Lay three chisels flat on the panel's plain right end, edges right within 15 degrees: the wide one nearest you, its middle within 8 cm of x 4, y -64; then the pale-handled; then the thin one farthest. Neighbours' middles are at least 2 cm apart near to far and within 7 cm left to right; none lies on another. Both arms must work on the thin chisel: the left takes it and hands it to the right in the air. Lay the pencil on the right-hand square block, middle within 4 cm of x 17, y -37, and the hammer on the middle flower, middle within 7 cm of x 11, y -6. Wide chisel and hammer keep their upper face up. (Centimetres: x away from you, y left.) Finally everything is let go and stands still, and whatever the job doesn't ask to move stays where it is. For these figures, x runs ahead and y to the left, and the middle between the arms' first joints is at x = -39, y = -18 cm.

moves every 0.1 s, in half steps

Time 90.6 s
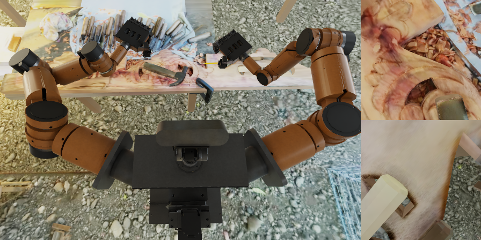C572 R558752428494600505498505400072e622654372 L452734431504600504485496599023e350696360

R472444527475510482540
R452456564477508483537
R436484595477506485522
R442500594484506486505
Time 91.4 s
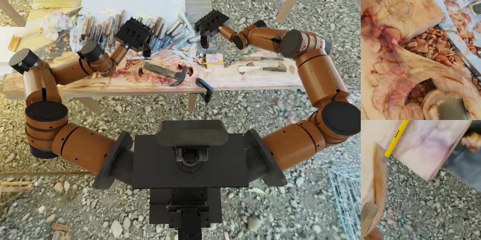C572 R539752457511598481488482402121e608658371 L452734431504600504485496599023e350696360

R480522517
R489512508
R496504499
hold
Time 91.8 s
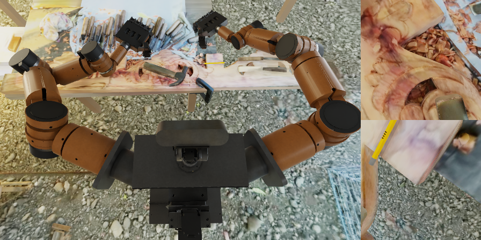C572 R537754458511598481487482402121e606663371 L452734431504600504485496599023e350696360

hold
hold
R500512500
R500524500
R500534500
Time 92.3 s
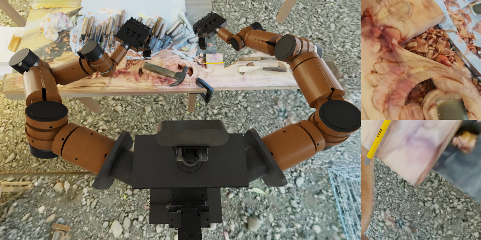C572 R537757458511598481488482402121e606665372 L452734431504600504485496599023e350696360

R500538500
R500530498
R500522498
R502510500498496500500
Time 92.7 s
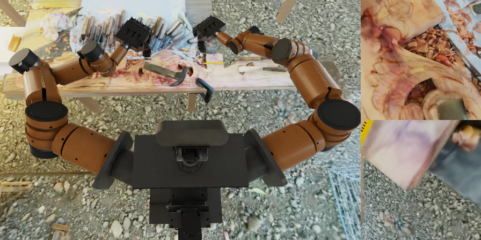C572 R537763458511597480488482402121e606670372 L452734431504600504485496599023e350696360

R504502501498494500500
R504496510502492500484
R504494512506488497484
R504498512509486494485
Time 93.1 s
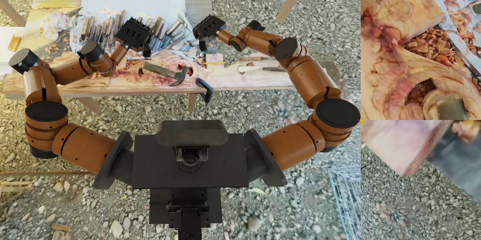C572 R537763459513598483495484401104e609672374 L452734431504600504485496599023e350696360

R502502512513482492485
R497506509517482489483
R495508507518484489484
R497510505517486489488e485506494
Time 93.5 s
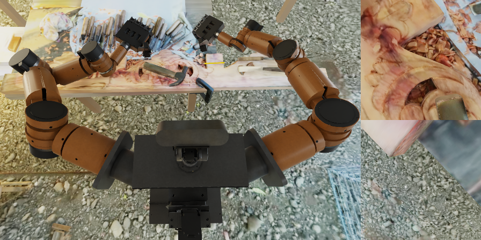C572 R537764462523597499509497400067e609675374 L452734431504600504485496599023e350696360

R496510503518488489488e487508494
R498510500511492494486
R500510498500498500486
R500504500500500500488
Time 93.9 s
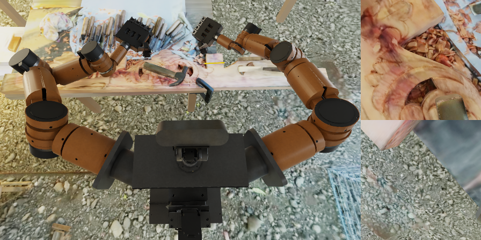C572 R537766462527596507513503401043e607677373 L452734431504600504485496599023e350696360

R500502498500500500489
R500500498500500500491
R500498500500500500493
R500488498
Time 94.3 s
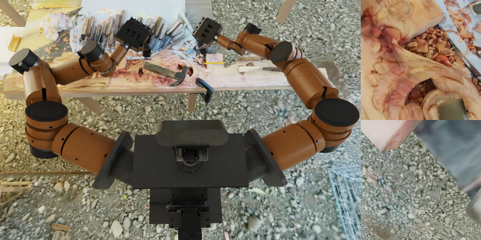C572 R537766461527596507513503401027e607677373 L452734431504600504485496599023e350696360

R500478498
R505466495
R509458491
R518448485
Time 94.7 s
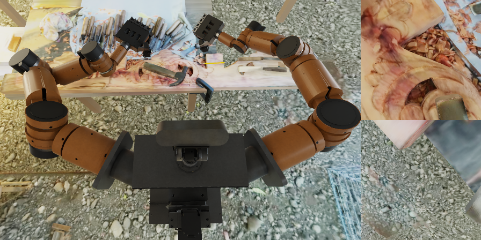C572 R538759460527596507514503401028e611670374 L452734431504600504485496599023e350696360

R525442480
R520456487
R513472494
R505488495
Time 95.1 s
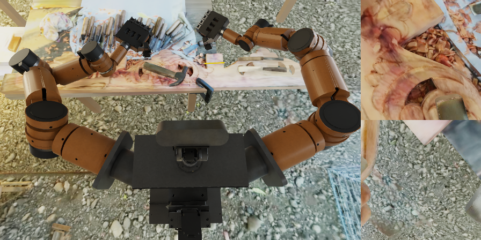C572 R542750457527596507513503401028e618660374 L452734431504600504485496599023e350696360

R502496500
hold
hold
R505496495500508500500
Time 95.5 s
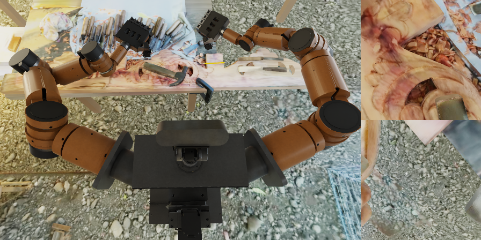C572 R542749457527596507512504401028e618659374 L452734431504600504485496599023e350696360

R513494492500514500500
R521488480498526502500
R522490484500522500500
R531490479498528498500
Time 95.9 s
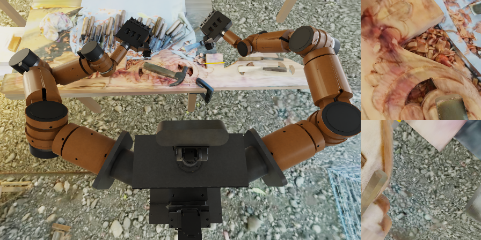C572 R546747454527596503498504400028e616654372 L452734431504600504485496599023e350696360

R545478466498550500500
R534484470500538502500
R541478467502544500500
R574472444498578500500
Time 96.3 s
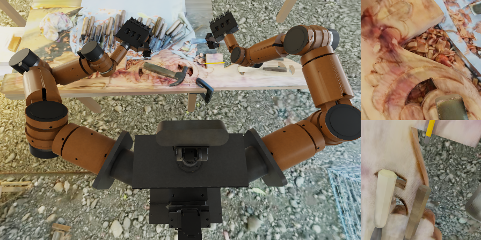C572 R560742447526596491454504411028e604646365 L452734431504600504485496599023e350696360

R578470429499588504500
R580482420495592507500
R580488416495592509500
R580492416496592511500
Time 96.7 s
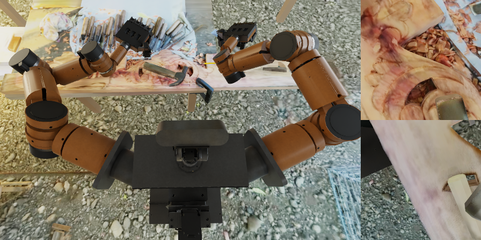C572 R580737429507597475406498466028e592647361 L452734431504600504485496599023e350696360

R580496418496592511500
R577500423498592512500
R575502425498592512500
R566504433500592512500
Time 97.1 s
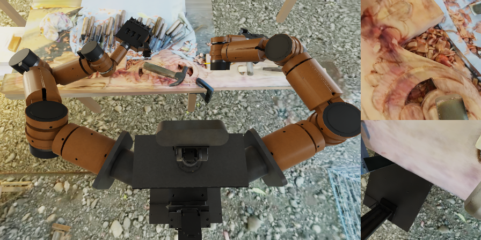C572 R598737412480596479408489538028e592654363 L452734431504600504485496599023e350696360

R557508438502594512500
R548512446504594512500
R543516451508594513500
R539518451508592513500
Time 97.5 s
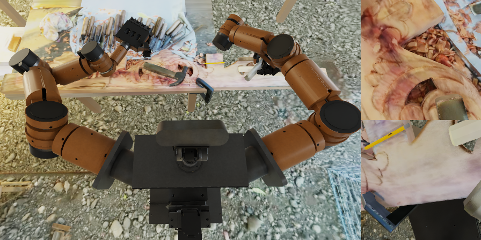C572 R608740400464593506459478589028e598660368 L452734431504600504485496599023e350696360

R539514453508592511500e567484524
R538512460506584511500e582466521
R535510466506574509500
R523530476505548505500
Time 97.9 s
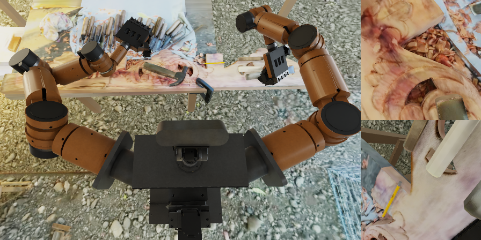C572 R615744391470590532519472594028e615655373 L452734431504600504485496599023e350696360

R515548490503524504500
R507546495500510502500
R504540499
R500530500
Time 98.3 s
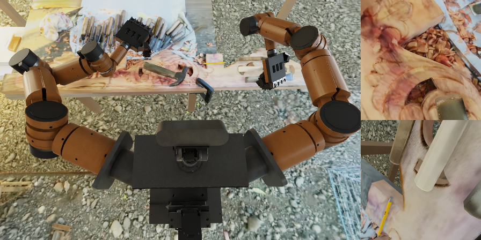C572 R616753390471589535526472592028e618658374 L452734431504600504485496599023e350696360

R500522498
R500510498
hold
hold
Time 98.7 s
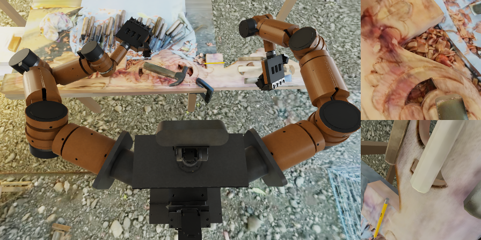C572 R616755390471589535526472592028e618659374 L452734431504600504485496599023e350696360

hold
R500498500500500500520
R500496500500500500520
R500490500500500500515
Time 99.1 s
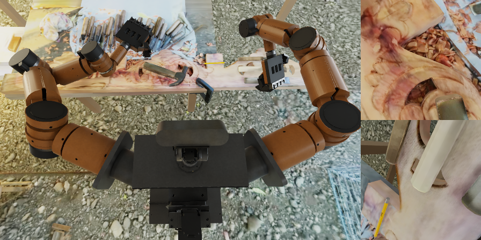C572 R616755390471589535526472592050e618659374 L452734431504600504485496599023e350696360

R500484500500500500509
R500476502
R500472502
R504448499
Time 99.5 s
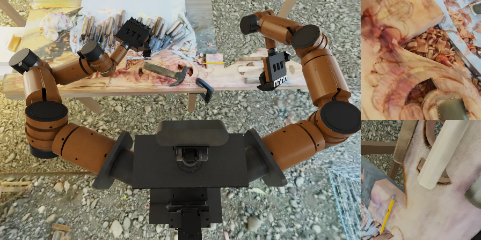C572 R616748390471589535526472592057e619654373 L452734431504600504485496599023e350696360

R508422499
R520418497
R532422495
R524446498
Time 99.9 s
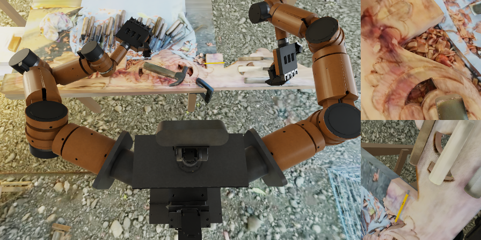C572 R621732389471589535526472592057e624644370 L452734431504600504485496599023e350696360

R514468500
R508486499
R502496500
hold
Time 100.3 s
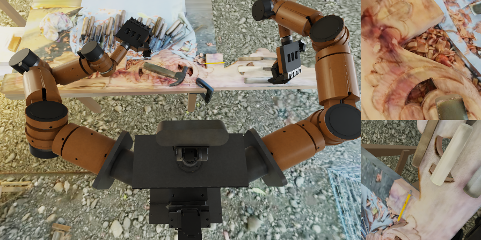C572 R622729389471589535526472592057e626642370 L452734431504600504485496599023e350696360

hold
hold
L488502502500498500540
L474502504500496500540
L447502508498490500540
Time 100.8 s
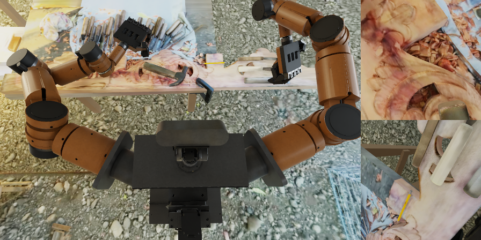C572 R622729389471589535526472592057e626642370 L448734431505600504482497598074e347694359

L423502512498486500540
L402500518498484500540
L384500521498480502540
L376500522498478502532
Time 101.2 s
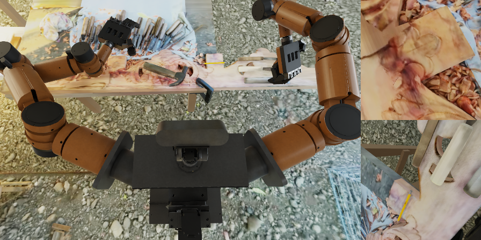C572 R622729389471589535526472592057e626642370 L425735435505600502468499595142e337680355

L380500521498478502514
L380502521496478503500
L380502519496478501500
L378502519498478500500
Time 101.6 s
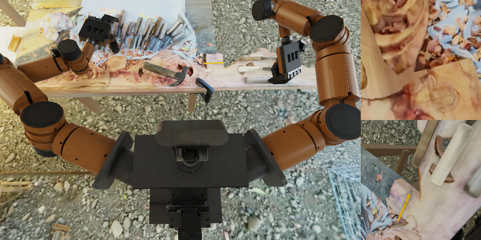C572 R622729389471589535526472592057e626642370 L399735440504600501452501588150e328672347

L378502519496478501500
L380502519496478501500
L380502521498478500500
L380506519496478501500
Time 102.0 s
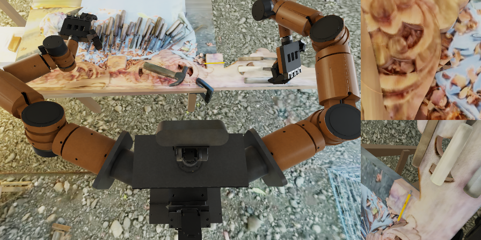C572 R622729389471589535526472592057e626642370 L375736444504600499440503580150e322668341

L379506517496478501500
L380506519496478501500
L381508519494478499500
L380510519494478499500
